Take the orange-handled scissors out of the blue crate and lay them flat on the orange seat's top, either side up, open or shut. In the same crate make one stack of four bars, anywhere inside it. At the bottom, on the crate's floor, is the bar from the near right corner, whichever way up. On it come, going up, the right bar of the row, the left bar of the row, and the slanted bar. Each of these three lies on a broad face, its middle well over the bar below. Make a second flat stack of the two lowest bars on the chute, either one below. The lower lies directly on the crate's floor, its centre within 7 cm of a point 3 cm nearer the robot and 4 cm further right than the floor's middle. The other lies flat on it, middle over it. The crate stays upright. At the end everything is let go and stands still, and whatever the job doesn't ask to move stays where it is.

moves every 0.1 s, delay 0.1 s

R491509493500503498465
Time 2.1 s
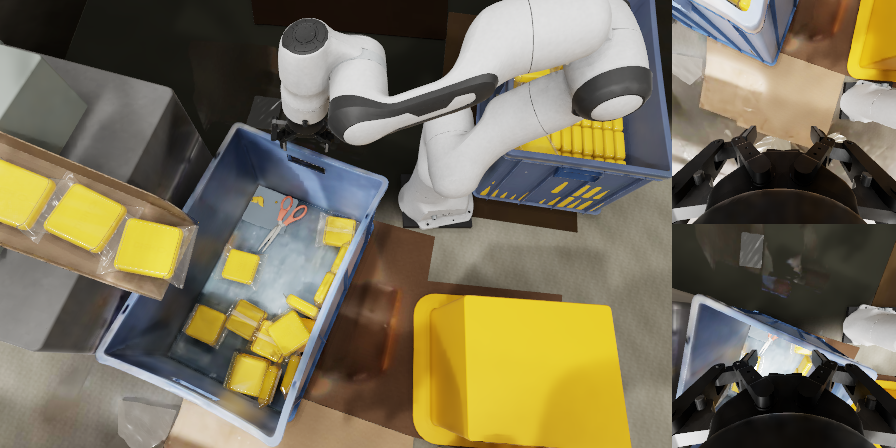C571 R485707365493600500600507501085e608634368 L485715175501600500600499500085e603631178

R481518486499506496465
R465532474498510493468
R457537469498512492477
R457542469499513492487
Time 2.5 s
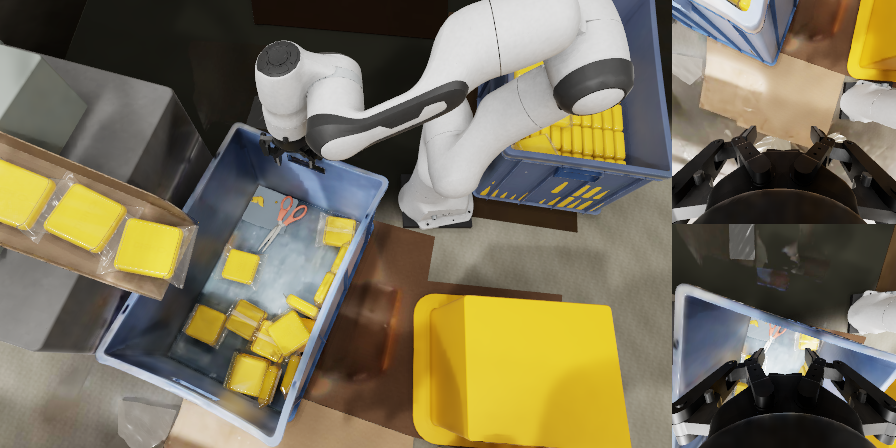C571 R477716358500600499600500490058e594628366 L485715175501600500600499500085e603631178

R461544471499514493500
R469550478501514495500
R474555482502513497500
R484561489505512499500
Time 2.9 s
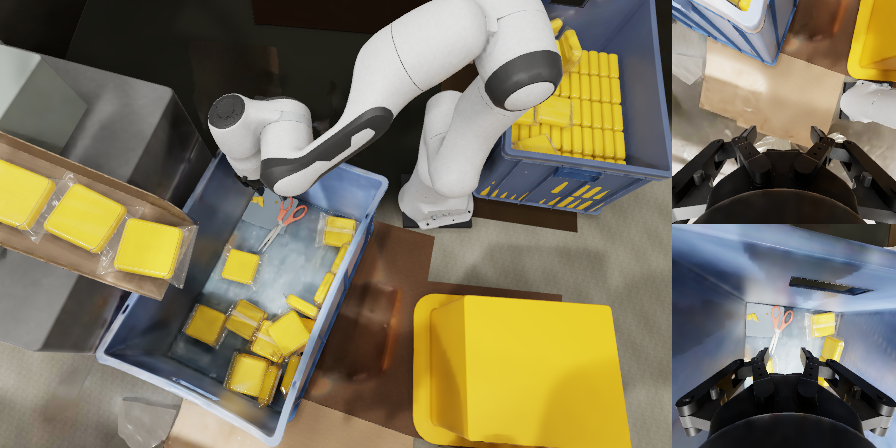C571 R463736347509600498595490471050e565623364 L485715175501600500600499500085e603631178

R490563495506512500500
R496565501508512502500
R499566502508512502500
R500557502507509502500
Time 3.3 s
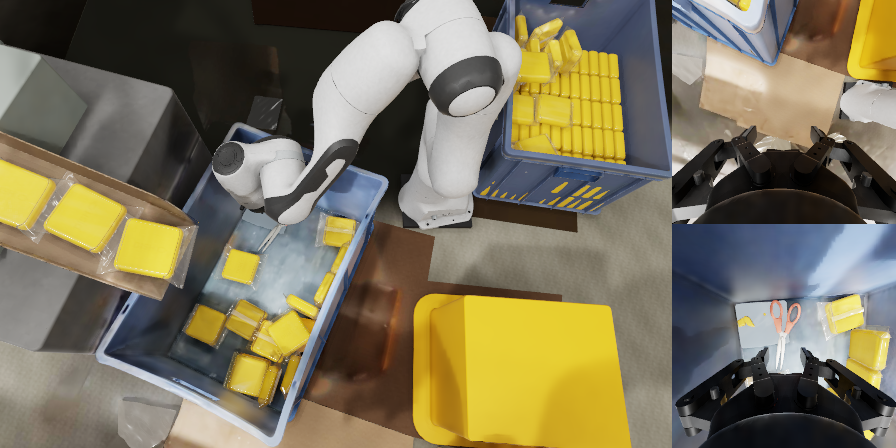C571 R460766345509599506587495451050e542627363 L485715175501600500600499500085e603631178

R499546501505507502500
R497528502504505502500
R499519502503504501500
R498508501
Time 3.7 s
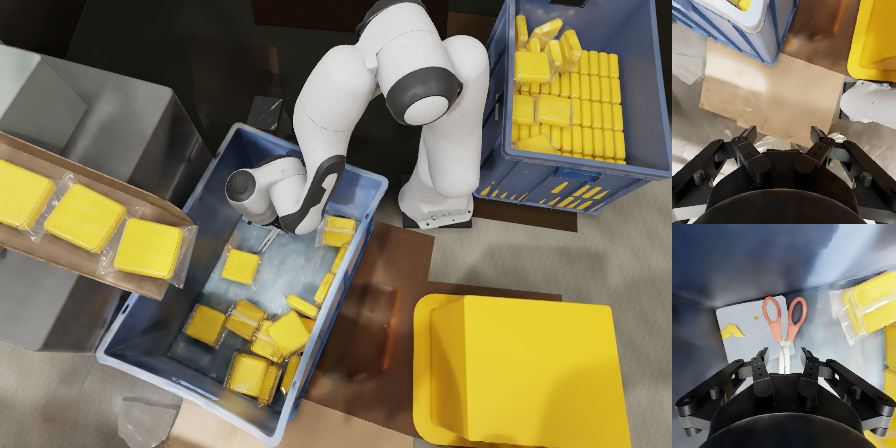C571 R461780345509599511583499445050e531631362 L485715175501600500600499500085e603631178

R498502500
hold
hold
hold
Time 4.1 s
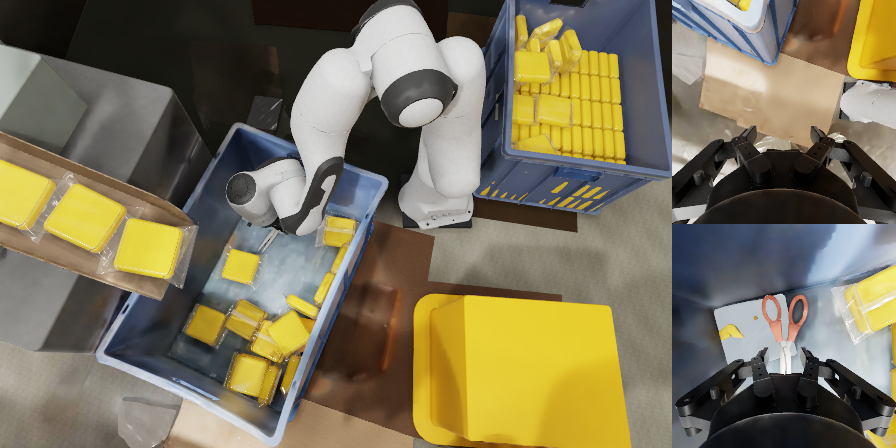C571 R460781345508599511583499444050e529632362 L485715175501600500600499500085e603631178

hold
R501503501
R501506502
R501507501
R500507500
R501507500
R501506501
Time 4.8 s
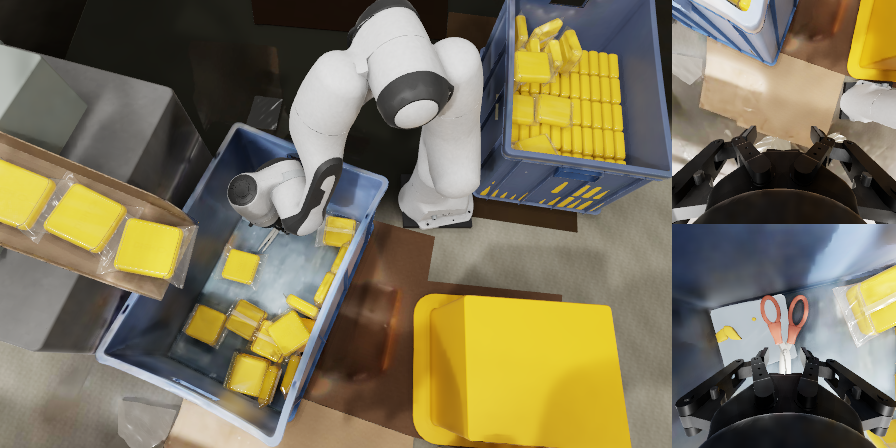C571 R461783346509599512583499444050e527633362 L485715175501600500600499500085e603631178

R500508501
R499507500
R499507499
R499507499
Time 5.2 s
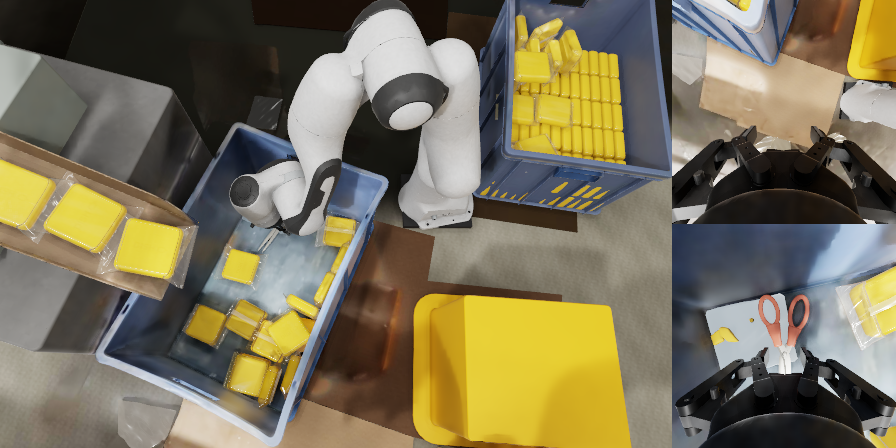C571 R461786346509599511583499444050e526634362 L485715175501600500600499500085e603631178

R499507500
R499507500
R500500500
R500500500
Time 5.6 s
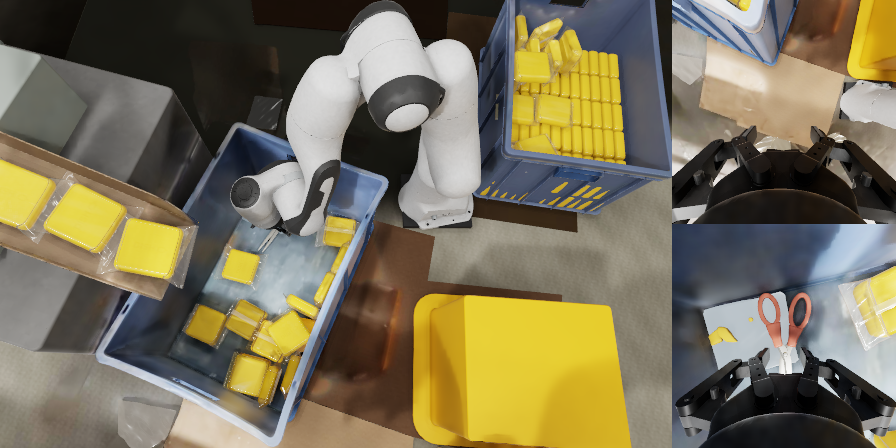C571 R461787346508599512583500444050e525635362 L485715175501600500600499500085e603631178

hold
hold
R500501500500500500460
R500500500500500500460
R501500500500500500460
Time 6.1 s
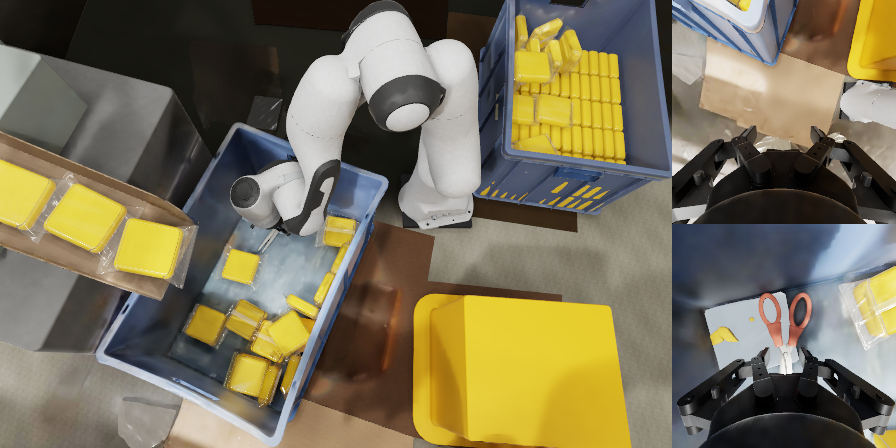C571 R460786346508599512583500444042e525635362 L485715175501600500600499500085e603631178

R502502500500500499462
R502503500500500499472
R502503500500500499476
R502497500500500500476
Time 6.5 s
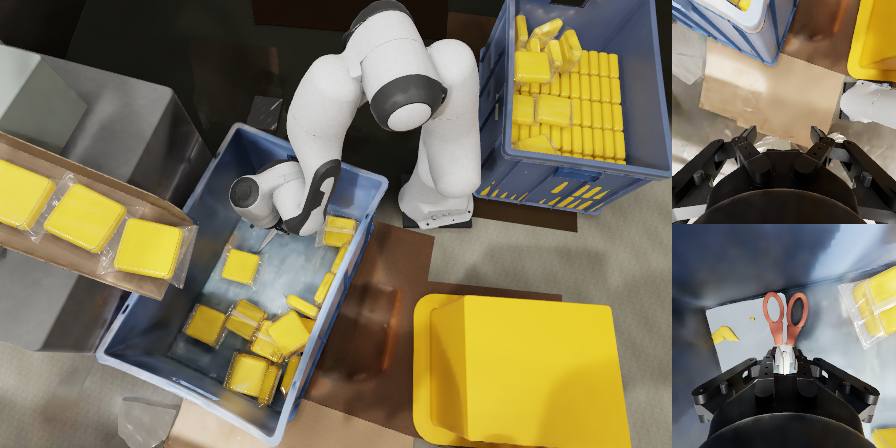C571 R460786346508599512583500444023e526634362 L485715175501600500600499500085e603631178

R502491500500500500476
R502480500
R501471500
R501479500
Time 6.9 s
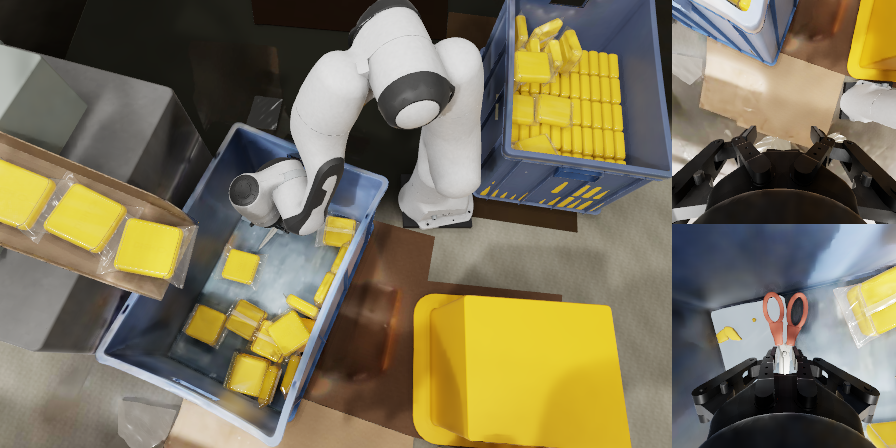C571 R461781346508599512583500444023e529633362 L485715175501600500600499500085e603631178

R501493500
R501504500
R499502500
R498499500
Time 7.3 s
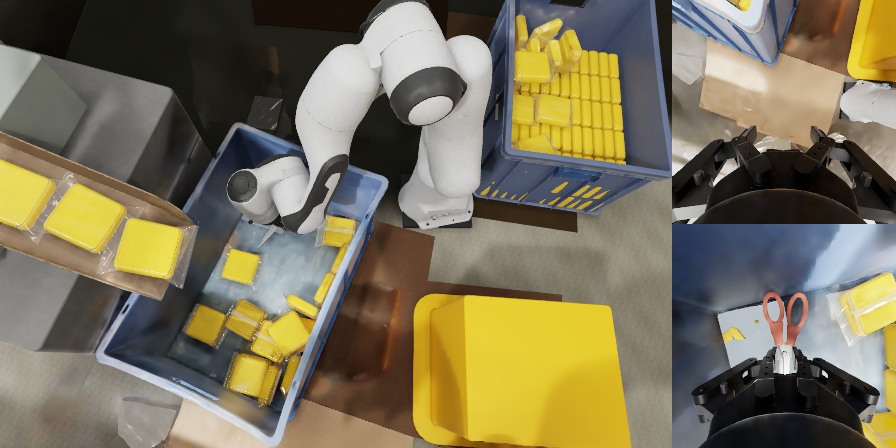C571 R461778346508599512583500444023e532631362 L485715175501600500600499500085e603631178

hold
hold
hold
R505486495499497499490
R511472490498494498490
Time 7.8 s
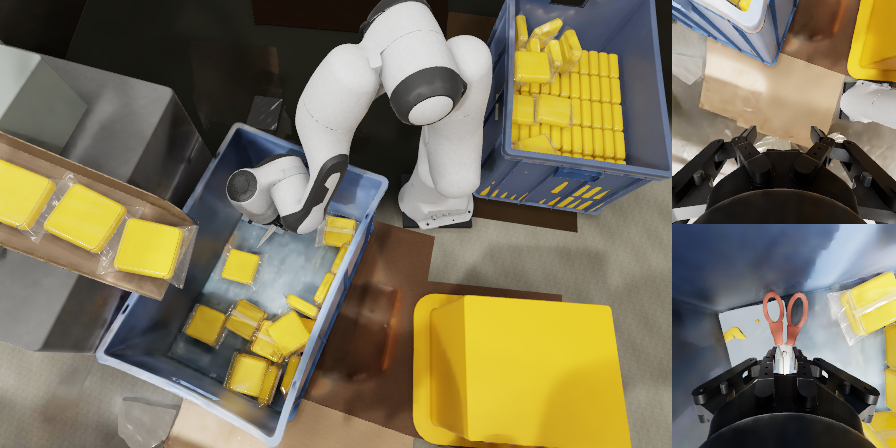C571 R461777346508599512584500445023e537629362 L485715175501600500600499500085e603631178

R520450483497490498490
R525440479496487497490
R528438476496486497490
R528441475496487498490
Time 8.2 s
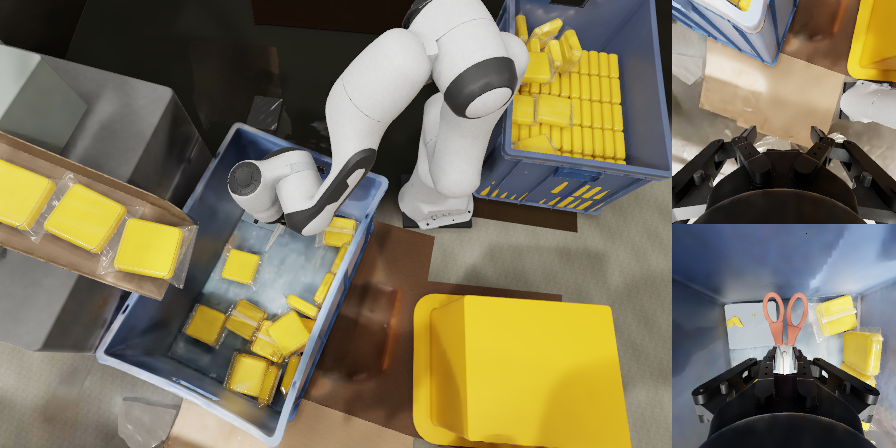C571 R470754337509599509592495462023e556624362 L485715175501600500600499500085e603631178

R529445474497487499490
R532447473498487500490
R533447470499488501490
R533449468499489501490
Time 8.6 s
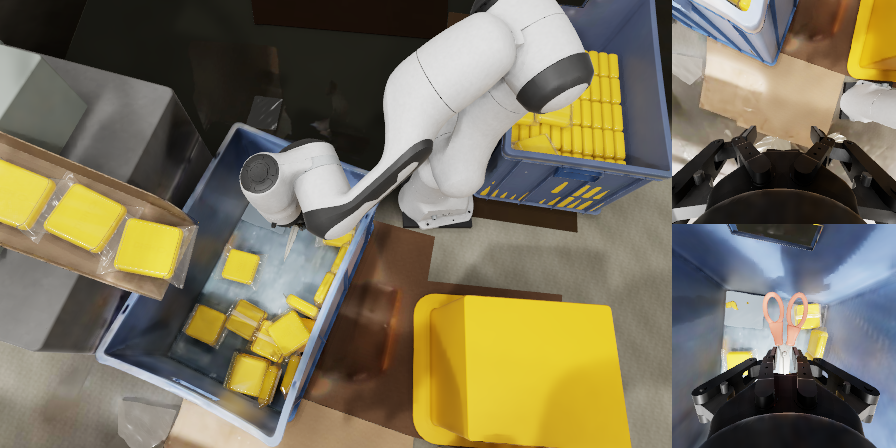C571 R480734328508599508597494478023e577623364 L485715175501600500600499500085e603631178

R536453466500487501490
R538457464500486501490
R543464461501484501490
R545468460502483501490
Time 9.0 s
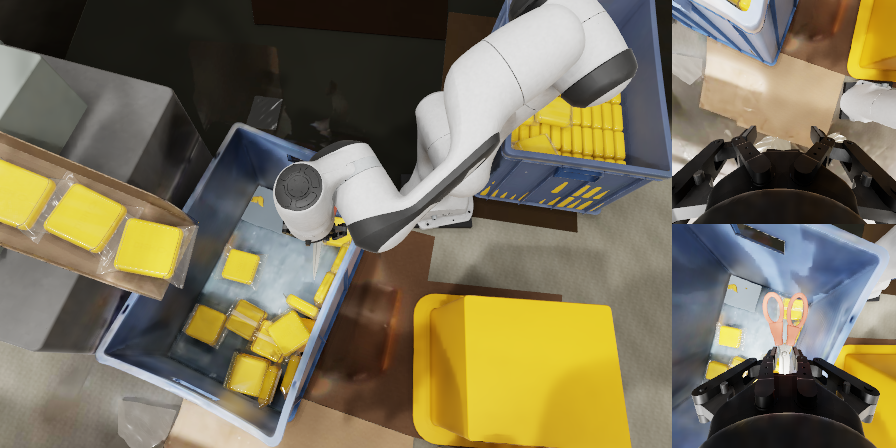C571 R496715313503599509600497499023e593627368 L485715175501600500600499500085e603631178

R546474458503482501490
R547478456503482501490
R549483457503483500490
R551486459502483500490
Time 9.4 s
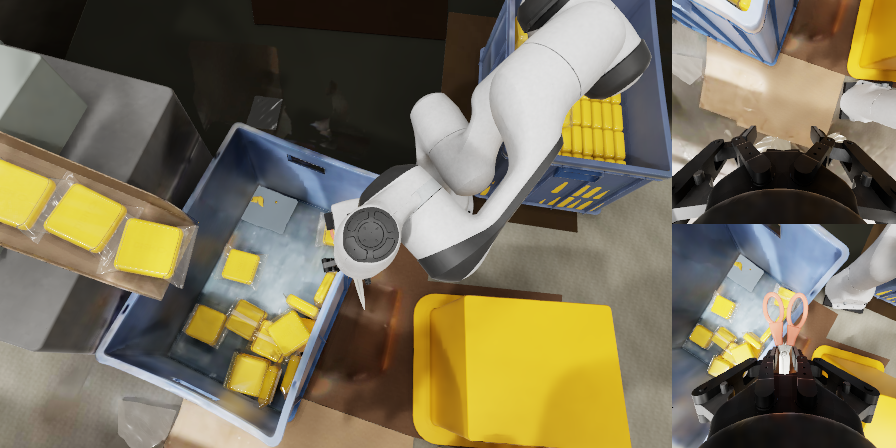C571 R515704296498599514597498525023e600629373 L485715175501600500600499500085e603631178

R554490461502485500490
R556492462501487500490
R558496464501489500490
R557497465500490500490
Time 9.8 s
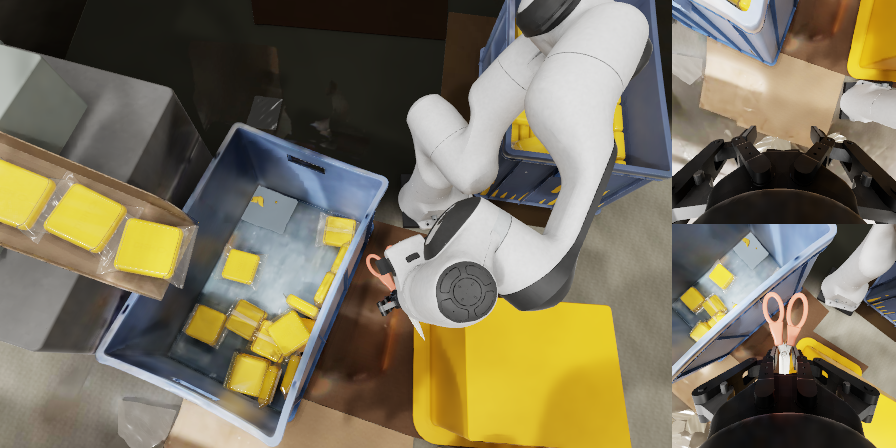C571 R541700278493599515588498548023e601630374 L485715175501600500600499500085e603631178

R559499468500492499490
R561500468499493499490
R561501470499493499490
R561502469499493500490
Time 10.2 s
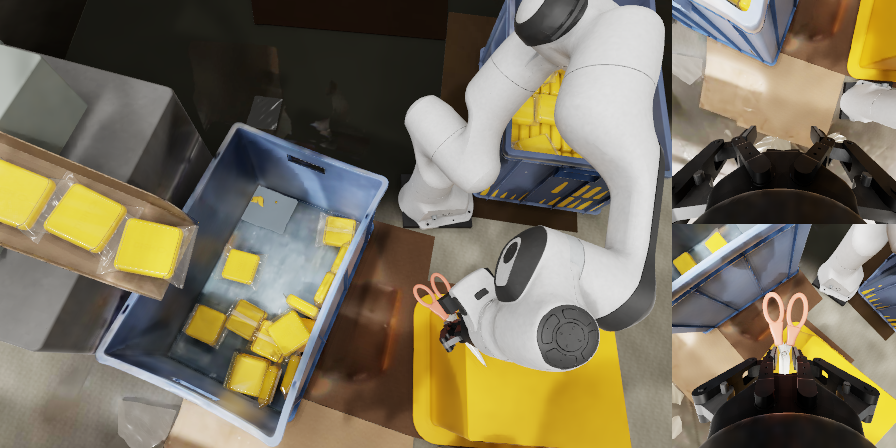C571 R567700266492599514581498559023e599629373 L485715175501600500600499500085e603631178

R561502469499494500490
R561502469499494500490
R560505469499494499490
R559508469499493500490
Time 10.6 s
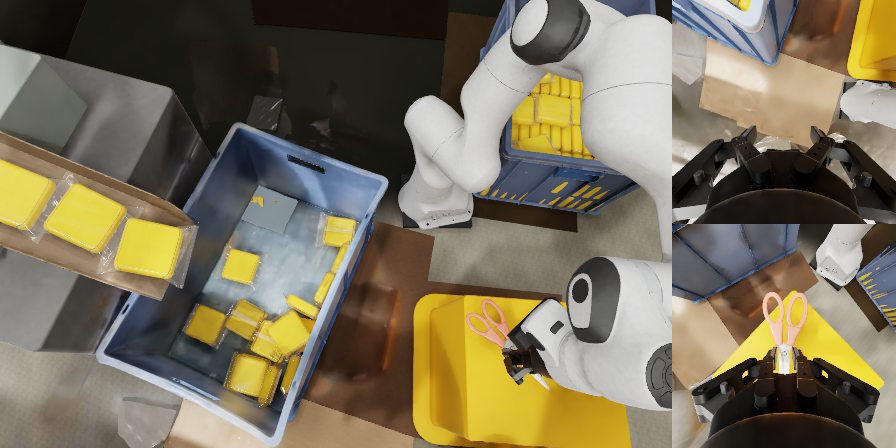C571 R593702254491599512575499567023e596628367 L485715175501600500600499500085e603631178

R538515478499496500490
R518520488
R500522497
R500520498
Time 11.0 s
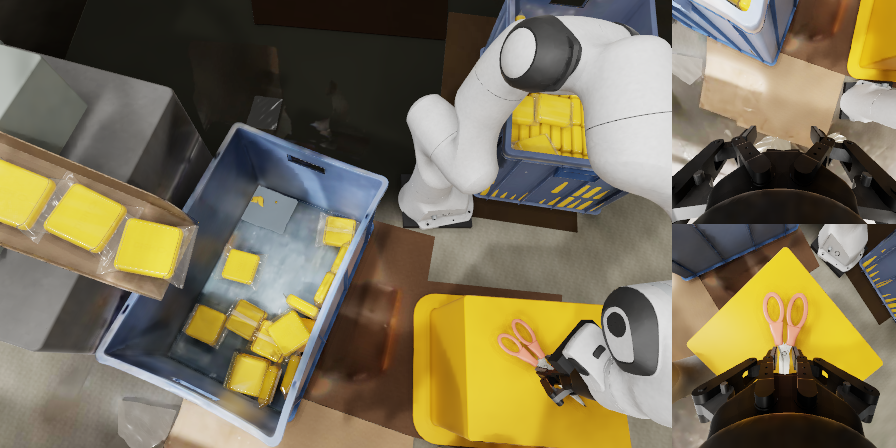C571 R603709249490599511572499569023e592627359 L485715175501600500600499500085e603631178

R500512499
R500508498
R500504498
R500502498
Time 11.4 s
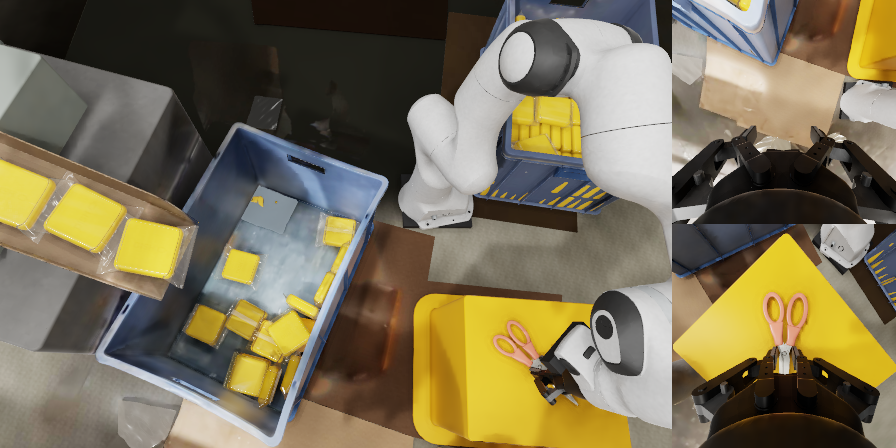C571 R603713249490599511572500569023e591626359 L485715175501600500600499500085e603631178

hold
hold
hold
R500500499500500500531
R500501500500499500531
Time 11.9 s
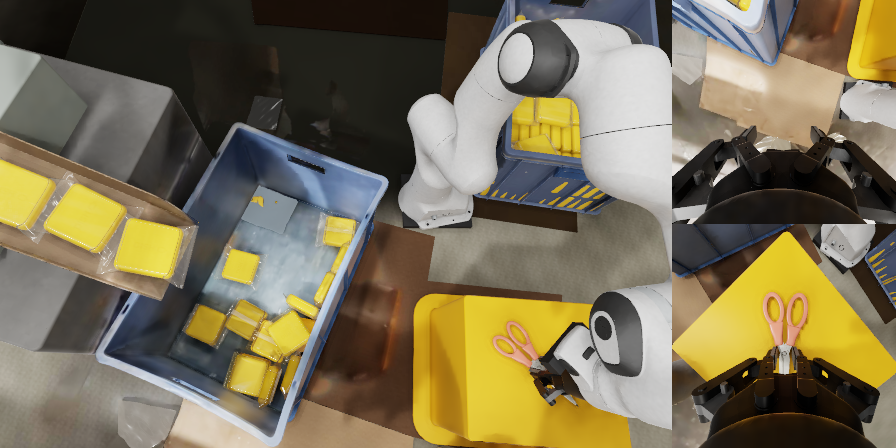C571 R603713249490599511572500569023e591626358 L485715175501600500600499500085e603631178

R500500500500500500531
R500500500500500500524
R500496500500500500515
R500493500500500500506
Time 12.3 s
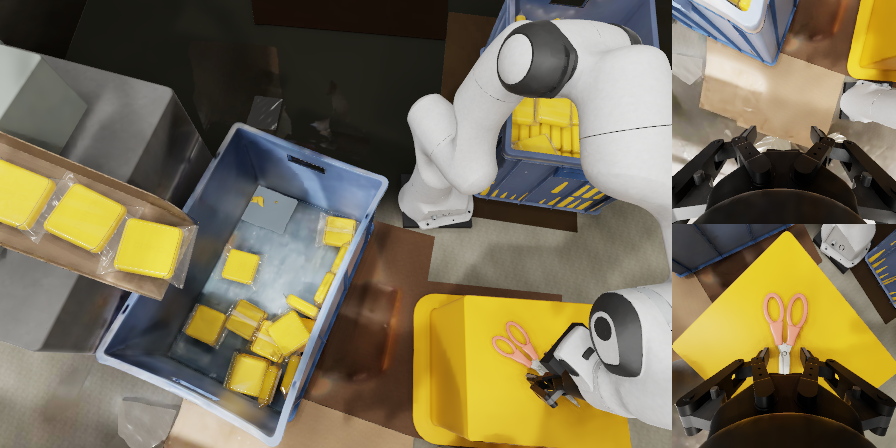C571 R603713248490599510572500569055e591626358 L485715175501600500600499500085e603631178

R500479501
R500468502
R484466517501502500500
R466473533502505499500
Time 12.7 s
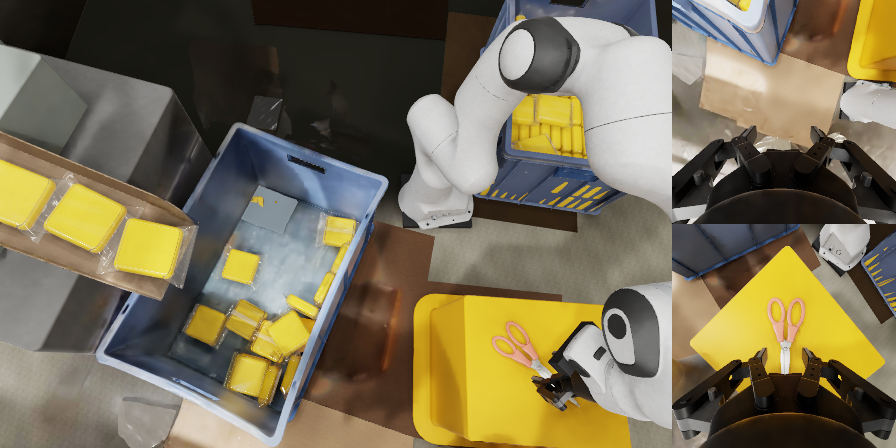C571 R602702250490599511573500568055e593627363 L485715175501600500600499500085e603631178

R450491546502506499500
R450502548502506498500
R450509549502507499500
R450505548502507499500
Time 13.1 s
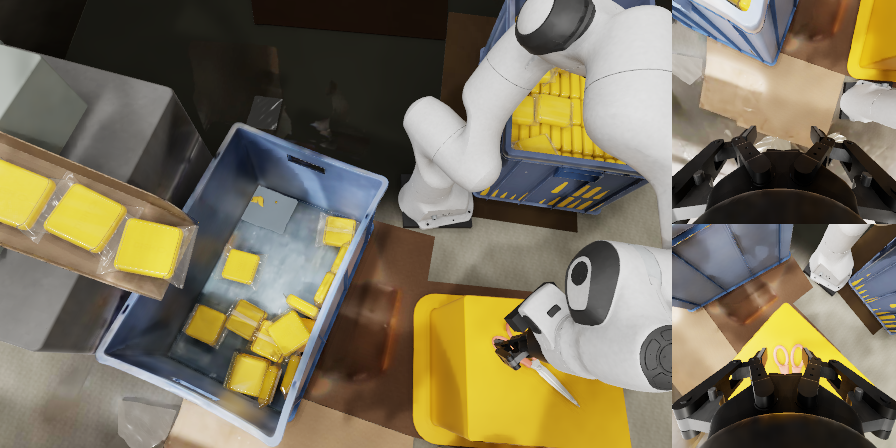C571 R580701268492598516580497560055e602631376 L485715175501600500600499500085e603631178

R451503548502507499500
R451504548502507498500
R448505547502507498500
R449505548502508498500
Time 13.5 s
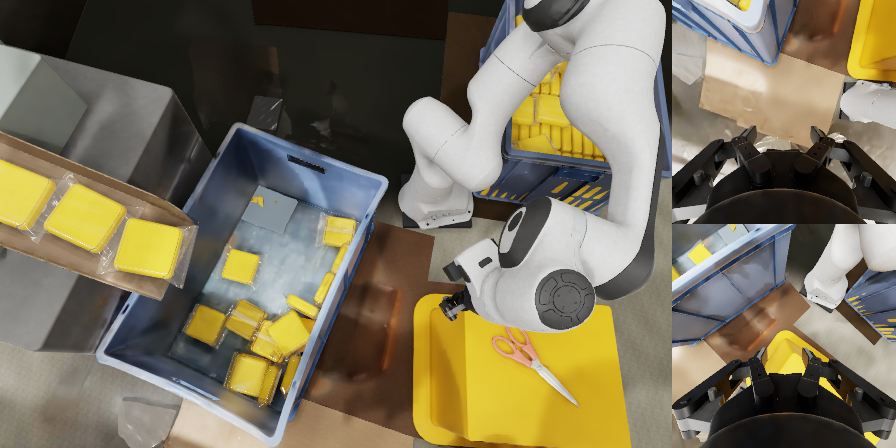C571 R559703288496598520586494550055e607635385 L485715175501600500600499500085e603631178

R450506548502509496500
R451507548501510494500
R450509547500513492500
R450510547499514491500
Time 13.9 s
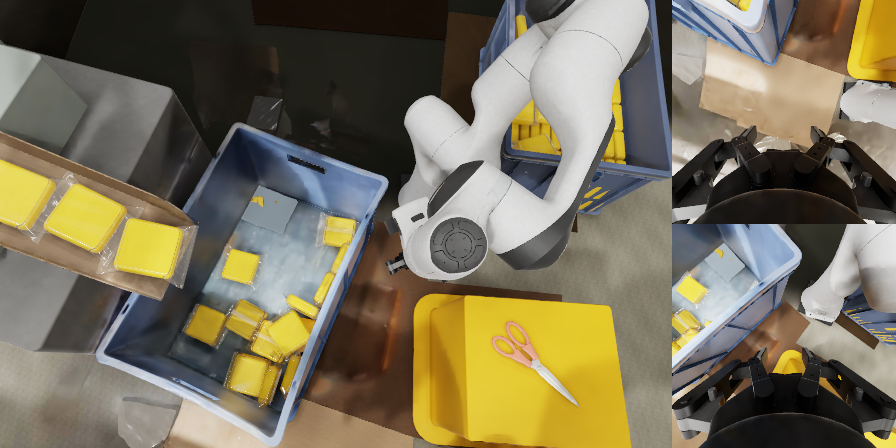C571 R537706307507597521593486535055e607635385 L485715175501600500600499500085e603631178

R453513545499516488500
R454514543499518486500
R457519537498518484500
R459522532498518485500
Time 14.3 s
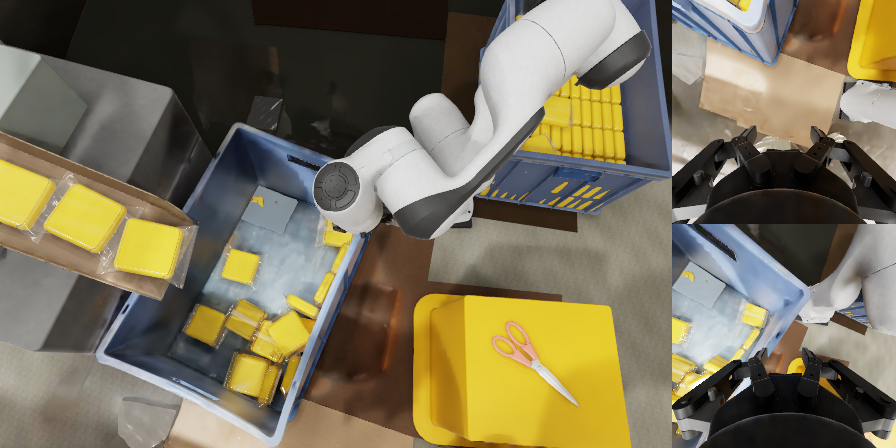C571 R521711323527595516595471513055e601631379 L485715175501600500600499500085e603631178

R464534520500518486500
R467544511502518488500
R476554495504515491500
R484556485505512494500
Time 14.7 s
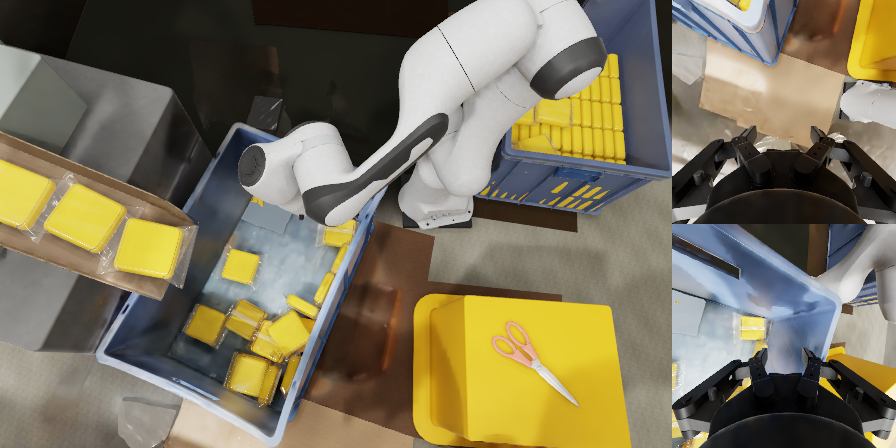C571 R506727332548587508587453488055e578624368 L485715175501600500600499500085e603631178

R492556476506509496500
R493555473506508497500
R494547477505507498500
R494539481504506498500
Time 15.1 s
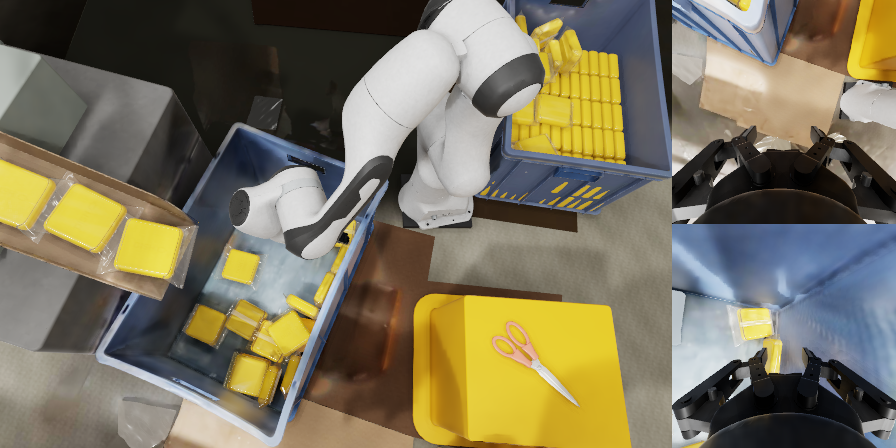C571 R503754322555583509581450470055e553624359 L485715175501600500600499500085e603631178

R496524487503504499500
R497516490502502499500
R499505495
hold
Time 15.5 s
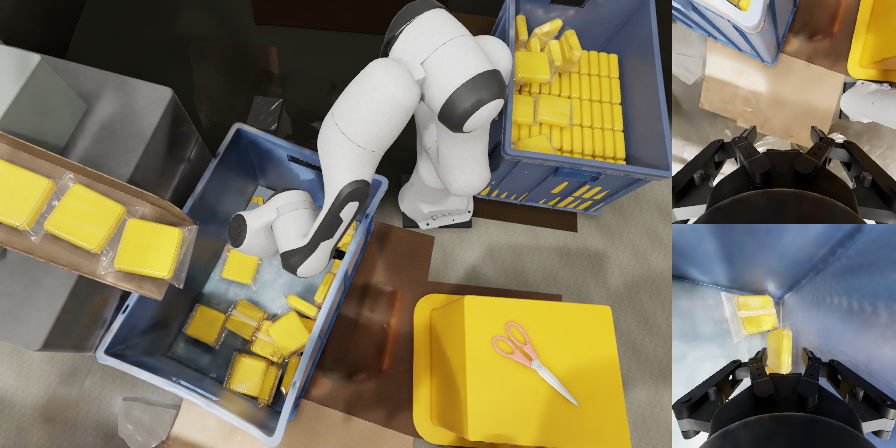C571 R502761318556582509579450466055e543627355 L485715175501600500600499500085e603631178

hold
hold
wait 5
R504509502500501500500
R507519504500502500500
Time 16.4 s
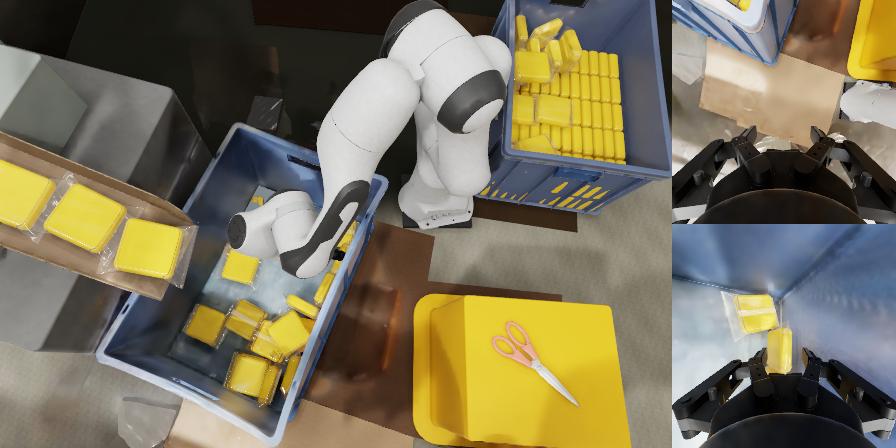C571 R502761318556582509579450465055e542627355 L485715175501600500600499500085e603631178

R507523502
R505520498
R502510495
R502507496
